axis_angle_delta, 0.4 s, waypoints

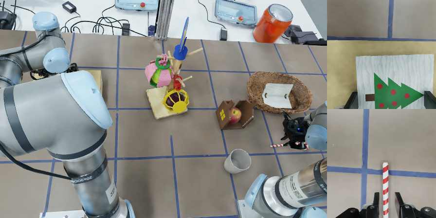R 353 -516 51, 0 0 -100, 100 7 0, 25. L 628 471 102, -1 6 -100, -5 100 6, 88. Camera 1 199 954, 49 -16 -86, -8 -99 14

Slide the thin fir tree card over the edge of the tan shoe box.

right position: 0.0 0.0 0.0; rotation: -0.86 -0.33 0.38 0.4; gripper: 2.6
left position: -0.2 0.9 0.0; rotation: -0.02 0.40 0.92 0.5; gripper: 8.8
